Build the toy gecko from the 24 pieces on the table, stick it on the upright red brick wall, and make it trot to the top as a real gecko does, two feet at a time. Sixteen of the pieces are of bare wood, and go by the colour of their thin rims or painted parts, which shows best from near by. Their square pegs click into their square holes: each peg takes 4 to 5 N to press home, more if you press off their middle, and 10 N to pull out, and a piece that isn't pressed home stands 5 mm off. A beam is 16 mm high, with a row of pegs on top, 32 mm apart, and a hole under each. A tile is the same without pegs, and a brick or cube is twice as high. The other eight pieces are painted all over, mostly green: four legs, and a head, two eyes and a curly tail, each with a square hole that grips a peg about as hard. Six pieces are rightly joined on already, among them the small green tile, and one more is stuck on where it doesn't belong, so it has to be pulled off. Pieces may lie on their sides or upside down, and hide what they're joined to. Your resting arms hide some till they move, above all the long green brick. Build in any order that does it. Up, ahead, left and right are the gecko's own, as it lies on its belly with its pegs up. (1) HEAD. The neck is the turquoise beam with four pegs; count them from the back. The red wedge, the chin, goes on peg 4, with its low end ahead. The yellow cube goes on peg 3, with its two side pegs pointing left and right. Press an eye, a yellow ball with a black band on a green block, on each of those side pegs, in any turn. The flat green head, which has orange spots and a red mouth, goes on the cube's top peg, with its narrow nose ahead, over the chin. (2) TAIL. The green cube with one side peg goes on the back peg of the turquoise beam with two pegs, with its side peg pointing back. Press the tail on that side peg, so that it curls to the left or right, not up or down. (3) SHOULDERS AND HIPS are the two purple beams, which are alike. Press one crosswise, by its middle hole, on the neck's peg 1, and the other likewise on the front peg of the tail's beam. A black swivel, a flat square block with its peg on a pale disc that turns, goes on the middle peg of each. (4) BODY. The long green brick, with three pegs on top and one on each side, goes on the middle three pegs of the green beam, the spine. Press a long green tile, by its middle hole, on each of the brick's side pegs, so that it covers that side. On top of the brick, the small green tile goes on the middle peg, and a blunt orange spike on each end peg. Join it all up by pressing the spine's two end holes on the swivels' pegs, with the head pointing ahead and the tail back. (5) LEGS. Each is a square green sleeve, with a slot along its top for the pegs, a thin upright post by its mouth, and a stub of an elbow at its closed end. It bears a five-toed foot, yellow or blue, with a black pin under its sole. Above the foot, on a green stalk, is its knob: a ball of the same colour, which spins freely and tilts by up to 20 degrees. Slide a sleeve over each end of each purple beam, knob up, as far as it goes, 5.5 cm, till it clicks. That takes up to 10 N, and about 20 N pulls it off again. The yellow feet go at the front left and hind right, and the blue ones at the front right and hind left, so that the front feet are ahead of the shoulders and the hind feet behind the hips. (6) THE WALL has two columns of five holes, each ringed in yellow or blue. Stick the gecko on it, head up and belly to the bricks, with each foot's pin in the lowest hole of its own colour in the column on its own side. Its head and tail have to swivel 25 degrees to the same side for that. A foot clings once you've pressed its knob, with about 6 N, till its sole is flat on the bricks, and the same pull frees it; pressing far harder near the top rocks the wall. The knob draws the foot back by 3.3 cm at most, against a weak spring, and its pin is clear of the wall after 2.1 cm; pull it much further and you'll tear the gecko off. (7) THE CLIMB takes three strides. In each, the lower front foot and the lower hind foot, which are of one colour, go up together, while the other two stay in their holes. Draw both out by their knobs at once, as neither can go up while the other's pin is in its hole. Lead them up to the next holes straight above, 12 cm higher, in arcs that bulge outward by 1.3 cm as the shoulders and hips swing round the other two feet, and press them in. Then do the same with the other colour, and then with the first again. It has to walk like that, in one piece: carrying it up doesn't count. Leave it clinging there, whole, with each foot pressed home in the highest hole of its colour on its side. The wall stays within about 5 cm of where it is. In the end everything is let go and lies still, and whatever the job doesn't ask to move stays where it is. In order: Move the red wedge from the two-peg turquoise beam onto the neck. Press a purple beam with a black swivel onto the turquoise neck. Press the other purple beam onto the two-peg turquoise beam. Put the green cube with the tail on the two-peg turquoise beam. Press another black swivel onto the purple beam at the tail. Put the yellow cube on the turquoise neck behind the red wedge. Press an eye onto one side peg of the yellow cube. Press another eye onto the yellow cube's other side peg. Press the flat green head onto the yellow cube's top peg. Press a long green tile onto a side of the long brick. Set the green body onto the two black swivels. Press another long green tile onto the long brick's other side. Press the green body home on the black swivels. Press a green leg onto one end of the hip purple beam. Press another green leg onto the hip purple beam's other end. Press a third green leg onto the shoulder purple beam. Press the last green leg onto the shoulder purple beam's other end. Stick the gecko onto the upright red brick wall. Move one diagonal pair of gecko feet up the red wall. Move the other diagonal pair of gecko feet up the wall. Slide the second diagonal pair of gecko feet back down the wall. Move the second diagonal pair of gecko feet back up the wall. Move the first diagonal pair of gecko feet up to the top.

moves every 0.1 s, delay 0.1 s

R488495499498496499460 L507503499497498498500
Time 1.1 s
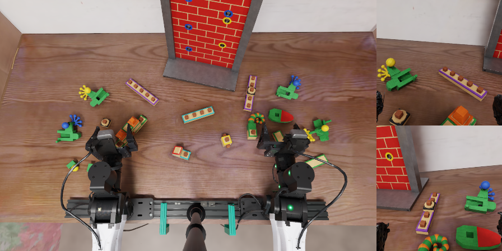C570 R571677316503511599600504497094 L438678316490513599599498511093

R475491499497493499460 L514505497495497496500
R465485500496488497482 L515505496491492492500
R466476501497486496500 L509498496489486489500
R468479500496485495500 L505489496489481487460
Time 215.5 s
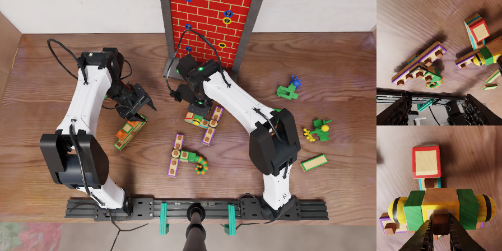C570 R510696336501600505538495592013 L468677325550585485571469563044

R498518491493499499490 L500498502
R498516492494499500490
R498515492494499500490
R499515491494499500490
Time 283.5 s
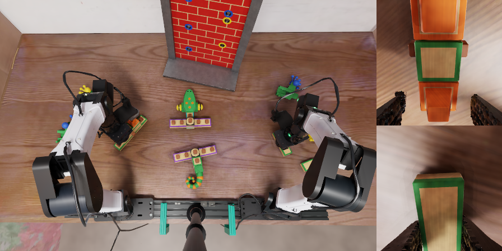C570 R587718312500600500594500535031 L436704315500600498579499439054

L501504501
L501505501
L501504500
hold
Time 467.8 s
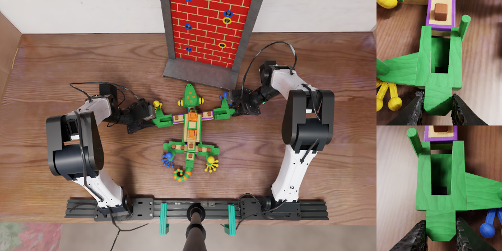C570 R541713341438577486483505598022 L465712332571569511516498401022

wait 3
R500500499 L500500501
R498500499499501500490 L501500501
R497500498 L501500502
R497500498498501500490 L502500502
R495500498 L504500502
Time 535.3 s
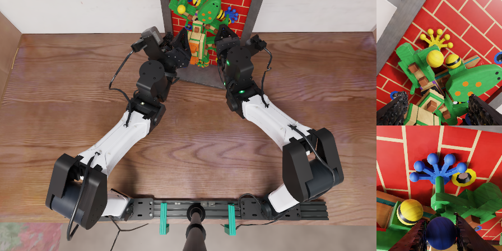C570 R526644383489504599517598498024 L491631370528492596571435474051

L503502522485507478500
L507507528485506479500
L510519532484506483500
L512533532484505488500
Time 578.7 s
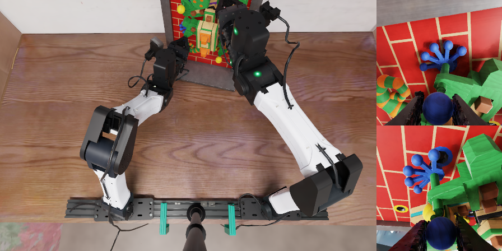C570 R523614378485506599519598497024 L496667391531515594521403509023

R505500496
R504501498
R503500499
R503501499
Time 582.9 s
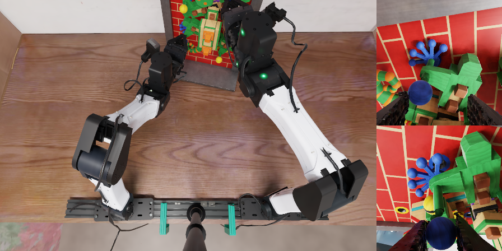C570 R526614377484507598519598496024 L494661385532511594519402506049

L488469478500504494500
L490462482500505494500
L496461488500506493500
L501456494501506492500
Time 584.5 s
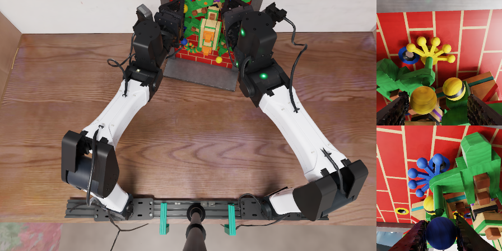C570 R526614377485507599518598496024 L495627387540497592502400496049

L506513507497502501500
L505513505
L505513504
L505514504
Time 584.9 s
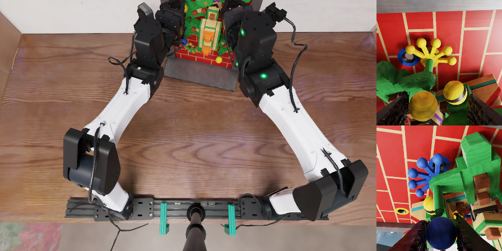C570 R526614377485507599518598496024 L496627388540498592503400496049

L505514504
L504514504
L504514504
L505514504
L505514504
L504514504
L504514504
L505514504
L505514504
L504513504
L504514504
L505514504
L505514504
L504514504
L504514504
L504514504
L504514504
L505514504
L504513504
L503513504
L503513503
L503514503
L503514504
L503513503
L503514504
L503513503
L503514504
L503514504
L503513504
L504515505
L504517506
L505519507
L505519507498500501500
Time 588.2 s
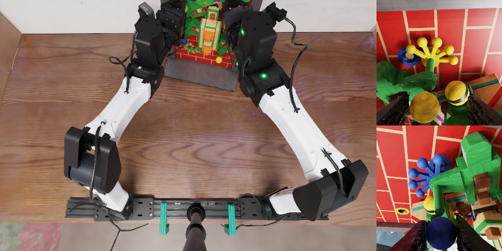C570 R526613377485507599518598496024 L496628389541498591503400496049

L504514504
L501510502
L500509502
L500509502
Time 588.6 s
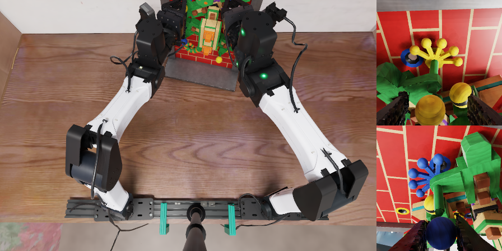C570 R526613377485507599518598496024 L496629390541498591503400496049

L500509502
L500509502
L500509502
L500509502
L500508502
L500508502
L500508502
L500508502
L500508502
L500507502
L500506501
L500504501
L500503500
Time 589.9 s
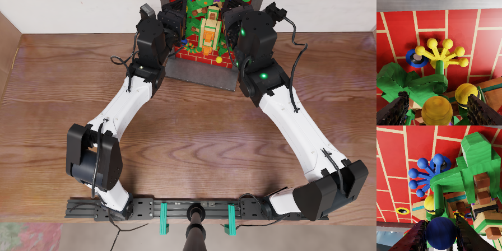C570 R526613377485507599518598496024 L496630390541499591503400498049

L500503500
L500503500
L500503500
L500503500
L500503500
L500503500
L500503500
L500503500
L500503500
L500503500499500500464
L500503500499500500464
L500503500499500500483
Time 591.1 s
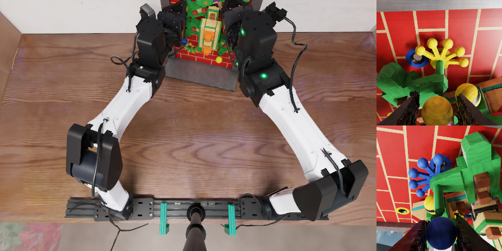C570 R526613377484507599518598496024 L496630390541499591503400498027

L500502500499500500491
L500502500499500500491
L500502500499500500491
L498500501
L496498501
R499501500 L496500504
L496502506499499500490
L495504509499498500490
L494506511
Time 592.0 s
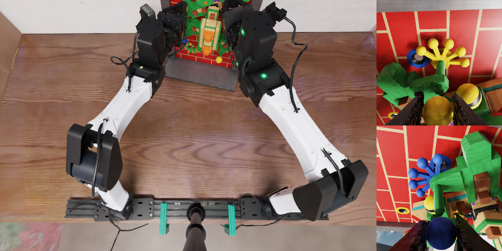C570 R526613377484507599518598496024 L496630390540500591503400498023

L494507512498497501490
L493509512498497501490
L494508511498497501490
L495508509499497500490
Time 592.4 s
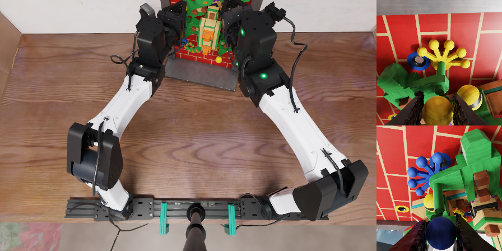C570 R525614377483507598519598496024 L496630391540500592503400498023

L496506507499498500490
L497504506
L498502505499499500490
L499500503500500500490
L501498501
L501497501500501500490
L501497501
L501497501
L500497501
L500497501
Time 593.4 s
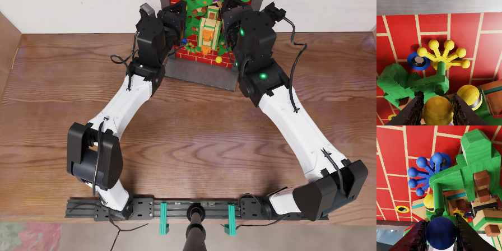C570 R525613377484507598519598496024 L496630391540500592503400499023

L500497501
L500497501
L500497501
L500497501
L500497501
L500497501
L500497501
L500497501
L500497501
R501502501 L499494501
R501502501 L498491502
R501502500 L497491502
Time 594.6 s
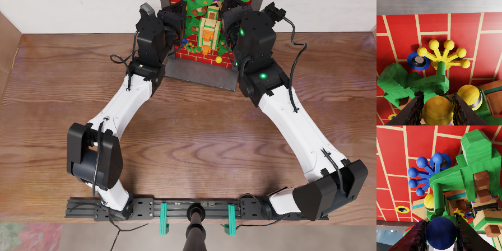C570 R525613377484507598518598496024 L496630391540501592504400499023

R502503500 L496488502
R503504500 L495485502
R503504500 L494484502
R502503501 L495486502503500499490
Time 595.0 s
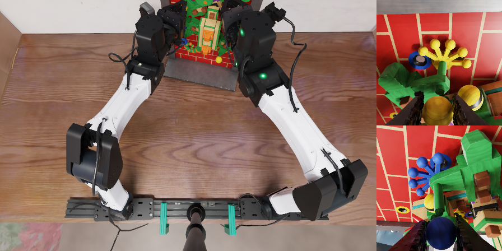C570 R525613377484507599518598496024 L496630391541503591504400501023

R501503501 L496488502504499499490
R501503501 L496488502504499499490
R501503501 L495489502503499499490
R501503501 L496489502503499499490
R501503501 L496488502503499499490
R501503500 L495489502503499499490
R500503500 L495488502503499499490
R500503500 L495488502504499499490
R501503500 L495488502503499499490
R500503500 L495489502503499499490
R500503500 L495488502503499499490
R500503500 L495488502503499499490
R501503500 L495488502503499499490
R500503500 L495488502503499499490
R501503500 L493480502507497497490
R502503500 L490472501511496496490
R503503499 L487463500514494495490
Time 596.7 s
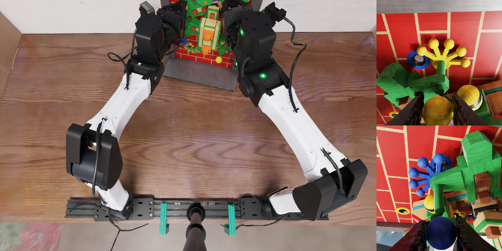C570 R526613377485506599518598497024 L496629391542502591504400500023

R502504499 L483456500515493494490
R503504500 L483456500514493494490
R503504501 L484456500514493495490
R504504503 L484456500514493495490
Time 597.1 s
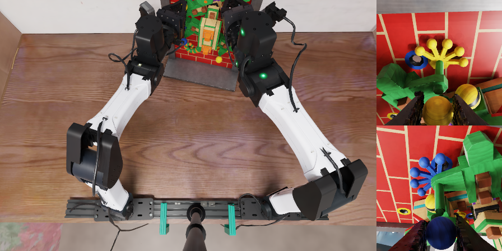C570 R526613377485506599518598497024 L496630391542500591503400499023

R504504505 L484456500514493495490
R505503507 L484456500513493495490
R505503509 L484456500513493495490
R505503508 L484456500513493495490
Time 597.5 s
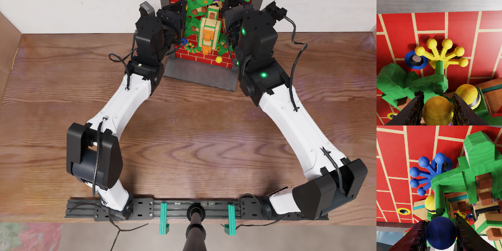C570 R526613378483506598518598497024 L496630391542500591503400499023

R504503507 L484456500513493495490
R502502506 L487465500511494496490
R502502506 L490473501508495497490
R502502506 L491479501507496497490
R502502506 L492479501507496497490
R501502506 L493483501505496498490
R501502506 L494487501504497498490
R501502506 L495489501503497499490
R501502506 L496492501503498499490
R501502506 L497494501502498499490
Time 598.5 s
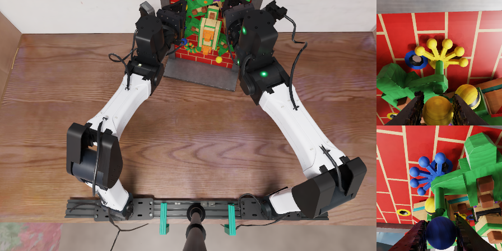C570 R526613379483505598518598498024 L496630391542500591503400499023

R501502505 L498497501501498499490
R501501504 L499500501500499500490
R500501503
hold
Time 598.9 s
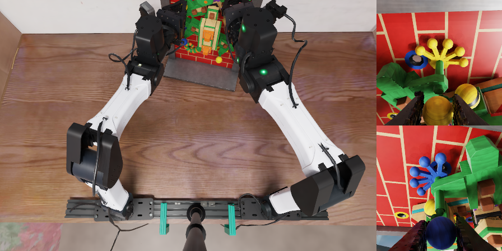C570 R526614380484506599518598497024 L496630391542500591503400499023

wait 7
L499499501
hold
hold
hold
hold
R499501501
R498500502
R504503507500502500490
R510505512499504499490
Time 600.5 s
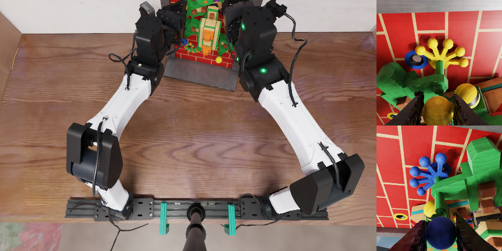C570 R527614381485507599518598496024 L496630391542500591503400499023

R515506515499506499490
R520508518499508499490
R521509513499509499490
R525511514499510499490
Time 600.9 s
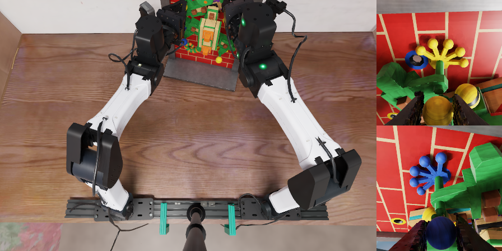C570 R527614383485507599519598496024 L496630391542500591503400499023

R524511514499510499490
R524511514499510499490
R519508511499508500490
R514507509499506500490
R511505507500505500490
R510504507500504500490
R508504505500503500490
R505502504
R503502503500501500490
R500500501500500501490
R499500500
R499500501
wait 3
R499500501501500501534
R499500501500500501534
R499506500498500500519
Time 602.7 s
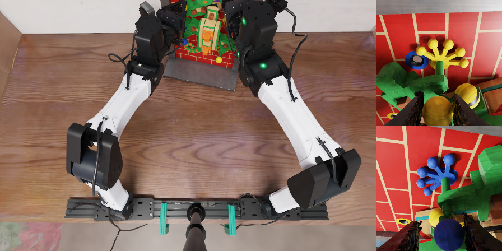C570 R527611383485504599518598499047 L496630391542500591503400499023

R497516500496499499500
R497516500496499499500
R497517500495499499500
R500517485495499499500
R502518470495499499500
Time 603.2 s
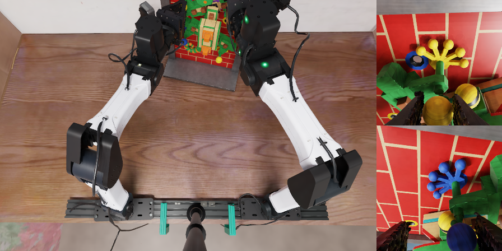C570 R528609383485502599517598500056 L496630391542500591503400499023

R503519467495499499500
R502533468495500500500
R500557475492500500500
R495571488487499498500
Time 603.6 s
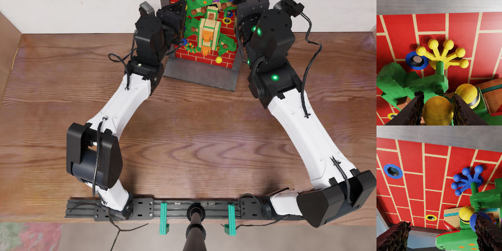C570 R533604373487494599514599508056 L496630391542500591503400499023

R492574490485498498500
R492572488488498499500
R492577485489499500500
R492580486488499500500
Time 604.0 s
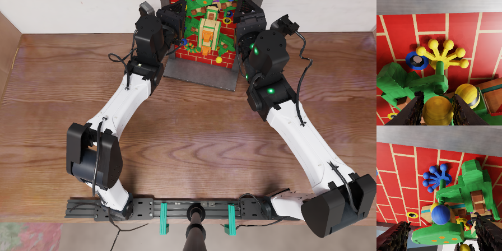C570 R533615371488496599515599506056 L496630391542500591503400499023

R491584488487499500500
R492585489487499500500
R492571490488498500500
R492571491487498500500
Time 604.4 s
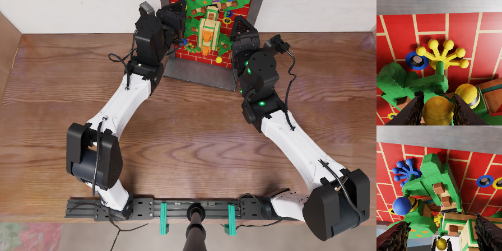C570 R533629369489497599513599505056 L496630391542500591503400499023

R491576492488498500500
R490574492487498499500
R489584494484498498500
R490572493486498498500
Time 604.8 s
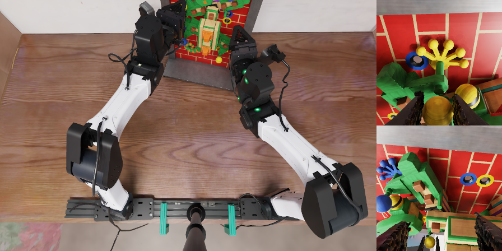C570 R533635369489494599511599507056 L496630391542500591503400499023

R491577493486498498500
R490583493486498499500
R490578493485498498500
R490585493483498498500
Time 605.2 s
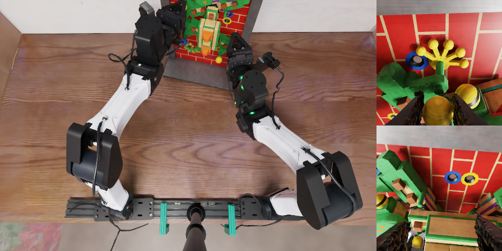C570 R533645370489495599510599506056 L496630391542500591503400499023

R491581491486499499500
R491575490486498498500
R491582492484498498500
R491580494486499499500
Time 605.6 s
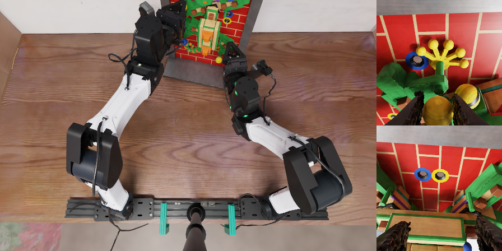C570 R532653371490495599509599506056 L496630391542500591503400499023

R492576492485498498500
R492580490484498498500
R490571496487498499500
R488573502486499499500
